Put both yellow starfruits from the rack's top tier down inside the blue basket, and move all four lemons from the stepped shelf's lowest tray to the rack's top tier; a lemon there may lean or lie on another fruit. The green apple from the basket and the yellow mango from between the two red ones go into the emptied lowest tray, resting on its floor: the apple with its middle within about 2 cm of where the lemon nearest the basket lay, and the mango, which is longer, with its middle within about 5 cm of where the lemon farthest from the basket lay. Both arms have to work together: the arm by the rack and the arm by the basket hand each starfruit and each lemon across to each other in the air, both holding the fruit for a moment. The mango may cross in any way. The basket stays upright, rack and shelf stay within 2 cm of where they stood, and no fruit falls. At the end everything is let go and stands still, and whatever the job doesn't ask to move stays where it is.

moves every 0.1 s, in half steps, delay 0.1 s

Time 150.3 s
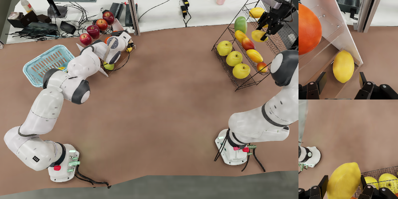C566 R646685416472591469489530595062e632629327 L454775480510579561599485503069e401684342

R608496509522476472490 L504506507
R609498506522476472490 L502504503
R609500504522476472490
R606500503522476472490
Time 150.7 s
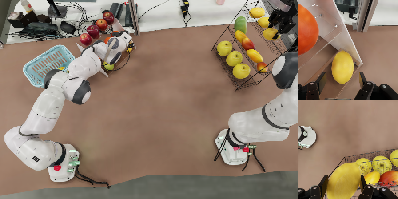C566 R660683417487596476484522596062e632628323 L454776480510579561599486502069e401686343

R598504501522478474490 L500496500
R585506500518480476490
R573510498516482480490
R561510499513484482490
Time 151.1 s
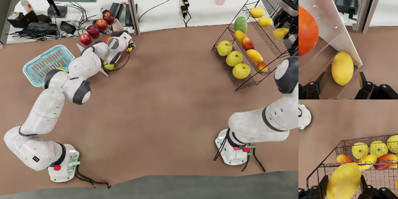C566 R673682416500599485478515597062e631626317 L454776481510578562599486501069e401686343

R550510501510486486490
R537514502507488488490
R528518503505490492490
R524522504503492493490
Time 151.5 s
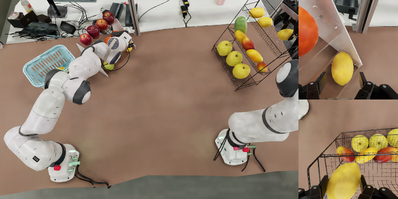C566 R679684416506599489475512596062e631625313 L454776481510578562599486501069e401686343

R522524505503492493490
R523522506503492493490
R522516505503492493490
R519512504503494493490
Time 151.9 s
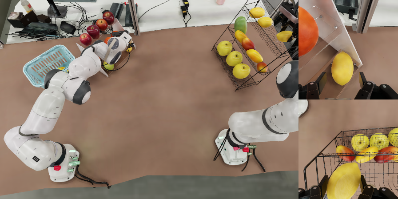C566 R679687416507599489474512596062e631625312 L454776481510578562599486501069e401686343

R519508504504494495490
R518506505504494495490
R518504505502494496490
R516502506502494496490
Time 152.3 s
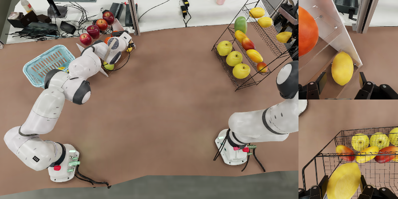C566 R680688415507599490474512596062e631625312 L454776481510578562599486501069e401686343

R517502508502494496490
R517502508502494496490
R515502505502494496490
R509502503
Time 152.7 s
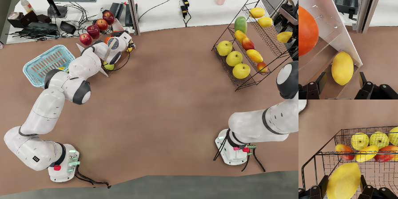C566 R681688416508599491473511596062e631625312 L454776481510578562599486501069e401686343

R506500501
hold
hold
hold
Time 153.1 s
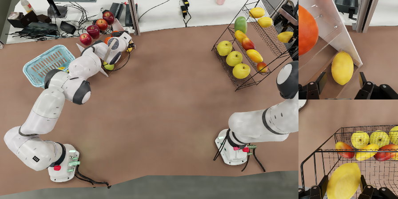C566 R682688416509599491471511595062e631625312 L454776480510578561599486501069e401686343

hold
R498508501 L499504503
R497516499 L500510507
R499528498 L503522515
R498538497 L502534522
R498540497 L502542529
R500538496 L503546534
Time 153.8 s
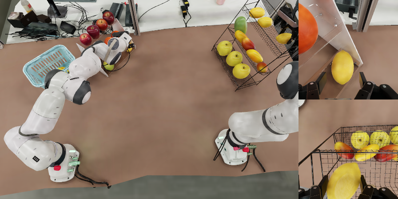C566 R682692416509599491471511595062e631625311 L454777480510578561599486501069e401687343

R500528496 L504540536
R500522496 L504534536
R500516496 L503528534
R498514497 L503526534
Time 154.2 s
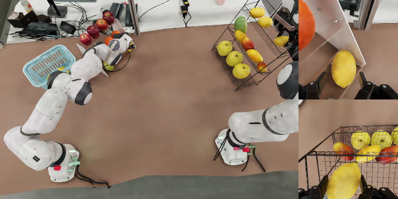C566 R682696416509599491471511595062e631625311 L454782482510578562599487501069e401692344

R498510497 L504522528
R499512498 L504522528
R499514498 L505522526
R499512498 L505520523
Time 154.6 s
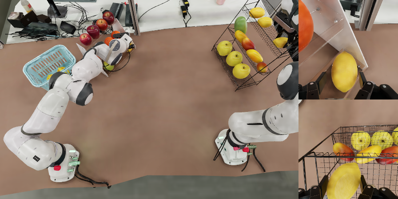C566 R682698416509599491470511595062e631625311 L453783485509578562599487502069e401696345

R501510497 L505516518
R501506497 L504514517
R501506497 L504512514
R501506497 L504512514
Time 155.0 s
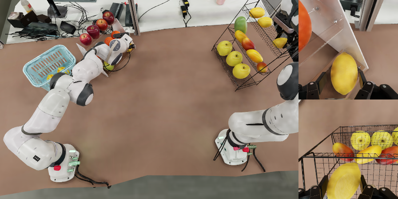C566 R682699416509599492470511595062e631625310 L453785485509578562599487502069e400698346

R501506497 L505504516
R501506497 L512490519
R499506498 L514482515503504498500
R499506498 L516482511
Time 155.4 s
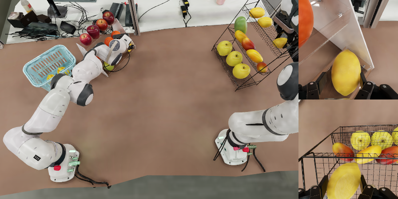C566 R682699416509599492470510595062e631625310 L452788486509579560599487503069e399701347

R499506498 L517480508
R499506498 L516480506
R499506498 L515480505
R499506498 L512482504
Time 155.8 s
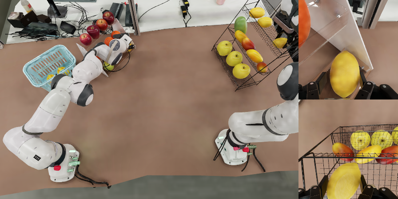C566 R682699416509599492471510595062e631625310 L453788487510579561599486502068e399703347

R499506498 L507484503
R499506498 L501490502
R499506498 L500496500
R499506498 L497498499
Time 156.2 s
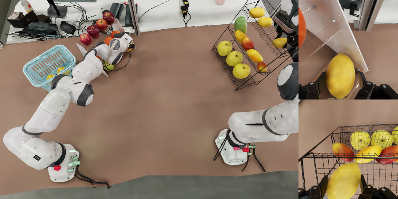C566 R682699416509599492471510595062e631625310 L454786487511578561599486501068e399703347

R499506498
R499506498497502499515 L497498499500500500460
R499506498497502499515 L497498499500500500460
R499506498497500499515 L497498499500500500460
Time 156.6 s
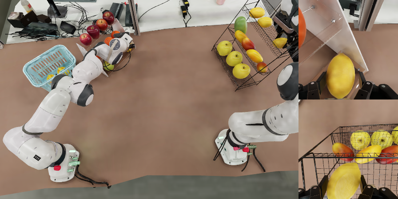C566 R682699416509599492472511595065e631625310 L454786487511578561599486501062e399703347

R498502501500500500509 L497498499500500500460
R500494507 L496500498500500500460
R501490509 L496500498500500500460
R500490507 L496500498500500500460
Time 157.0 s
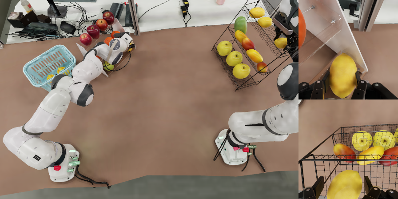C566 R682701415509599490472512595077e631625310 L454786487511578561599486501052e399703347

R499490506
R499490506
R498492504
R498496501
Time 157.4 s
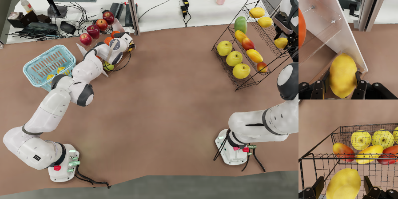C566 R682700415509599491472511595077e631625310 L454786487511578561599486501052e399703347

R496490500 L497494495
R496482500 L497486495
R494466502 L499474491
R492456498 L504464488
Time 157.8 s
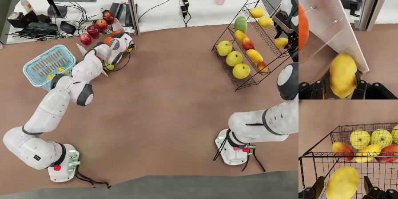C566 R682699416510599492472510595077e631625310 L454785487511578561599485501052e399701347

R489444498 L507454481
R486440497 L511448476
R459448495488506510500 L511434469
R432458491479510516500 L511422465
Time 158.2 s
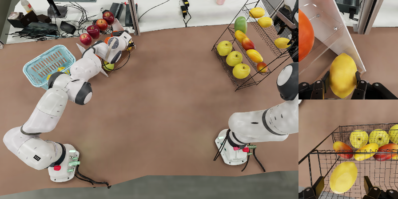C566 R682691416510599492472510596077e630625311 L454780486511578562599485501052e399695346

R433476496482510516500 L507434467
R421492503480512520500 L513434461499498498490
R412506504476514522500 L521436455501496494490
R406510501474516526500 L526434452502496492490
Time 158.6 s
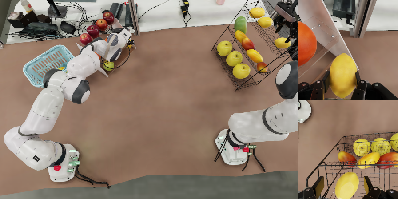C566 R672686414503599484476516596077e630625313 L456770482512578562599484500052e400684343

R400510503472516527500 L536432446501494487490
R397508502471518528500 L542428440502492484490
R401506502471518526500 L543432441503490482490
R400504503471518526500 L547432439501490480490
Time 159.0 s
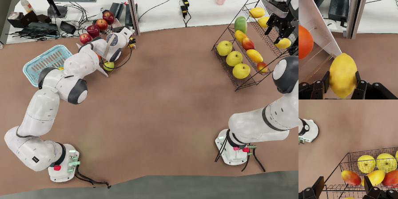C566 R658687413490596472482526595077e631627320 L461760476516576563598479500052e402675338

R398502501470518527500 L548432438500490478490
R401502502471516526500 L546434442501490480490
R401502502471516526500 L548430441501490480490
R398500501470518527500 L548428441502490477490
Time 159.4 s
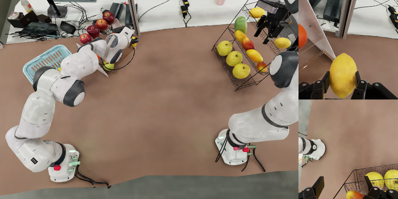C566 R644688411477589461487537592077e631629327 L468751469521574564596471502052e403666333

R407500500473516525500 L546436446501492480490
R407498500471516526500 L546434446501492480490
R405498499470516527500 L548432445500492478490
R410496501471516526500 L544436450501492480490
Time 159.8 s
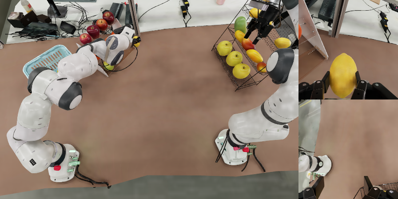C566 R630689410464580452490547587077e631631332 L475742461526571566592462504052e404659327

R408498502470516524500 L547434448500492478490
R404498502469518525500 L551432446500492478490
R410496501470516524500 L549436450501494480490
R407496500469516525500 L550432449501494480490
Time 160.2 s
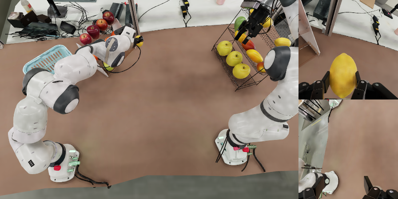C566 R617689410452569446492558581077e631633336 L481733454531568567588454505052e404653321

R406496498467516526500 L552430448500494478490
R398496497465518530500 L555426445499494477490
R397498495463518531500 L557422444499494477490
R395498496460520530500 L559420443499494477490
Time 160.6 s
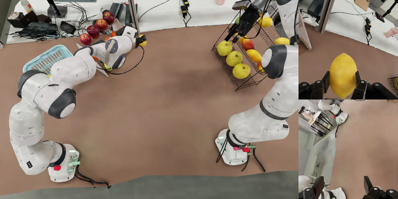C566 R603689411440555441491568573077e631635340 L487724447536564568584446506052e404649315

R397498495460520530500 L558420442499494477490
R395498496460520530500 L558420442499494477490
R396498498460520530500 L558420442498494478490
R395500503458522531500 L559420443497496476490
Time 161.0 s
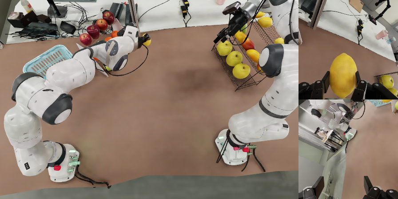C566 R588689410429535439487579560077e630637343 L494713439541560568578438508052e403644309

R396502508457524530500 L559420443497496476490
R396502512457524530500 L559420443498496475490
R398504515457524530500 L559418443499496477490
R400504519455524529500 L560418442499496477490
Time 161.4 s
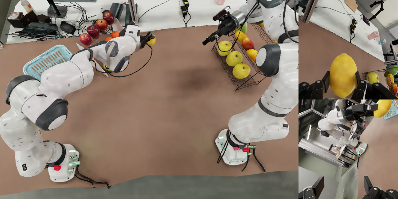C566 R573690411420512441481588544077e629639346 L501703431546557568571430510052e403641303

R401504521455526529500 L562418441498496478490
R405504526453526530500 L561420444498498478490
R409506528453526530500 L561422444498498478490
R411506531453524530500 L560432457497498481490
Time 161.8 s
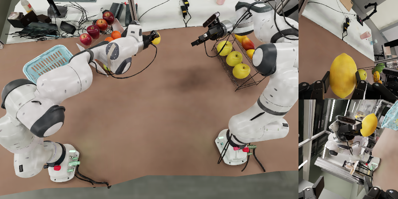C566 R558691414414489450472592527077e627641349 L508693423551552568564424511052e402639298

R412508533453524530500 L559440467497498481490
R415510538450524530500 L556462488499498487490
R419510540450524530500 L558478508501498490490
R424512544450522530500 L550484515502498492490
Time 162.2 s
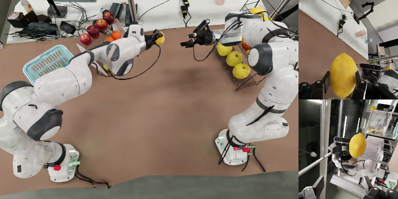C566 R544692418413467464461592510077e624644352 L512688419554550567559420513052e402638295

R429514548452522529500 L550488515501500494490
R436510548455520526500 L547488515
R440506548460518523500 L544484512
R446492535470514517500 L541482512
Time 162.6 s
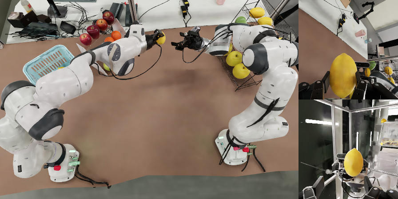C566 R533694423416449481449586494077e621648356 L514688419554550567558419513052e403638296

R449480524480510510500 L540482510
R455470515487506506500 L537482510
R459466510492506503500 L531478508
R472472508496504500500 L522474508
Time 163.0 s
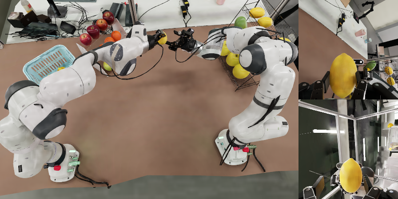C566 R524692425419443489444582488077e618649358 L517689420555550567558419513052e405640297

R477472508494504499500 L512472504
R480474510494504499500 L504480502
R480476510494504499500 L497488499
R484480508 L496498498
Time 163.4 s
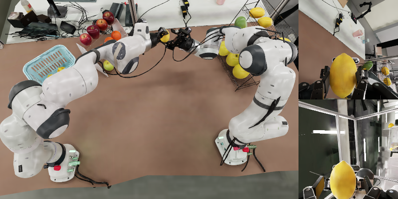C566 R520689425419443489444582488077e617648356 L519686421555548568556418512052e406641298

R484482508 L495502496
R485482510 L495504496
R485482510 L495504496
R485482510 L495504496
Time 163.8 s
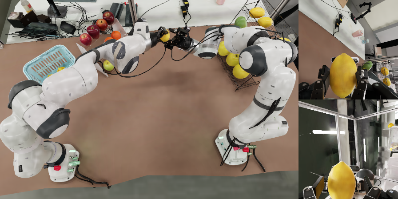C566 R518687425419443489444582488077e617647355 L519686421555548568556418512052e406641298

R488484510 L497504495
R492486510 L497504495
R495490510 L497502495
R498492511 L497502495
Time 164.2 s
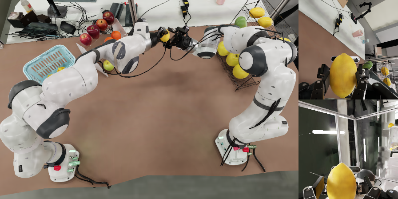C566 R516686425419443489444582488077e616647355 L519686421555548568556418512052e406641298

R498492511 L497500495
R498492511 L497498495
R498492508 L498496497
R500494504 L498496497
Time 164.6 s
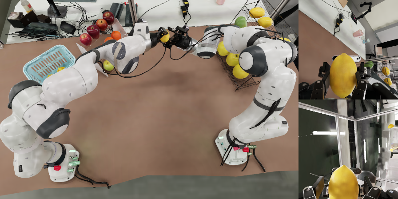C566 R516686426419443491444582487077e616647355 L519686421555549568557419512052e406641298

L498496497
L498498497
R503502498
R503502498
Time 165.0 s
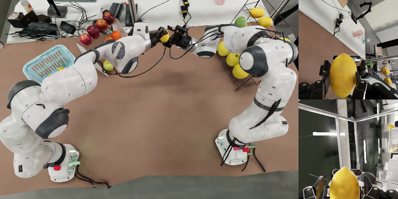C566 R516685426418443491444582487077e616646354 L519686421555549568557419512052e406641298

R503502498
R503502498
hold
hold
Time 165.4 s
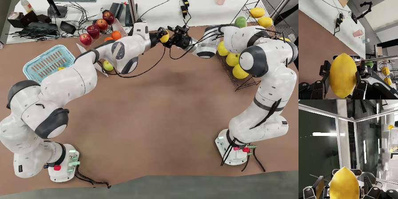C566 R516685426418443492444582487077e616646354 L519686420555549568557419513052e405641298

hold
hold
R502498499503500501460
R499498498503500501460
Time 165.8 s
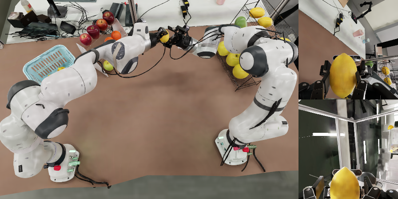C566 R516685426418443492444582487076e616646354 L519686420555549567557419513052e405641298

R499500498501500502460
R499500498501500502460
R499500498501500502460
R499498498503500501460
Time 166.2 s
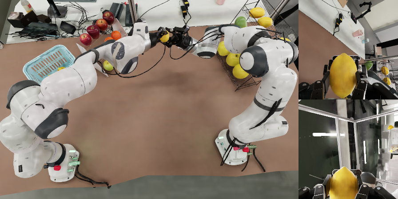C566 R516685426418443492444582487051e616646354 L519686420556548568556418512052e405641298

R499498498503500501460
R499498498501500502460
hold
hold
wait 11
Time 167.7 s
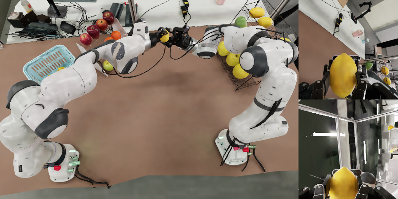C566 R516685426418443492444582487051e616646354 L519686420555548568556418512052e405641297

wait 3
L501502502500498500527
L501502502500498500527
L499502503500498500527
R500504504 L500502504500498500520
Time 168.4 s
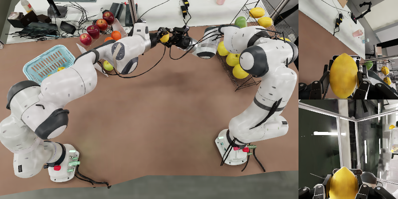C566 R516684425419442491443581488051e616646354 L519686420555549568557419512063e406641297

R505510511 L500496504502500499511
R506512513 L501488502
R506512513 L503486501
R505512511 L503486501
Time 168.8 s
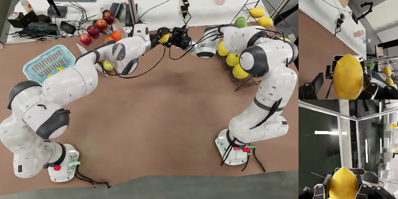C566 R516684425420441491442581488051e616646354 L518688420554549568557419513078e406641297

R501510509 L503486501
R498508504 L503488501
R497504502 L500492500
R497502499 L500496500
